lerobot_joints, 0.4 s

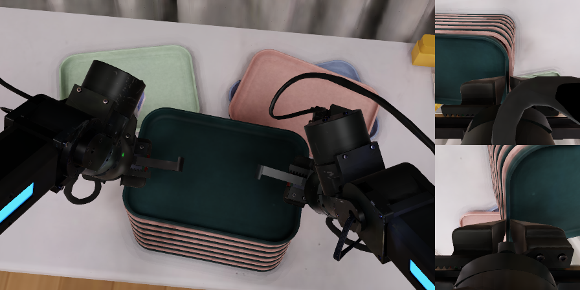R joints 21 79 49 -32 3 35, 303 -134 172, 45 13 -88, 18 96 23, 5. L joints -26 92 63 -40 1 -16, 324 98 171, 30 -17 -94, 18 98 -12, 6. Camera 0 1 898, 44 -2 -90, 1 -100 3
{"right_j1.pos": 20.9, "right_j2.pos": 79.0, "right_j3.pos": 49.0, "right_j4.pos": -32.2, "right_j5.pos": 3.5, "right_j6.pos": 34.8, "right_grip.pos": 6, "left_j1.pos": -25.7, "left_j2.pos": 92.4, "left_j3.pos": 63.5, "left_j4.pos": -40.5, "left_j5.pos": 0.7, "left_j6.pos": -15.6, "left_grip.pos": 7}

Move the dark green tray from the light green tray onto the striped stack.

{"right_j1.pos": 21.0, "right_j2.pos": 78.5, "right_j3.pos": 49.0, "right_j4.pos": -31.7, "right_j5.pos": 4.0, "right_j6.pos": 34.7, "right_grip.pos": 0, "left_j1.pos": -26.0, "left_j2.pos": 91.7, "left_j3.pos": 63.4, "left_j4.pos": -40.2, "left_j5.pos": -0.4, "left_j6.pos": -15.9, "left_grip.pos": 0}
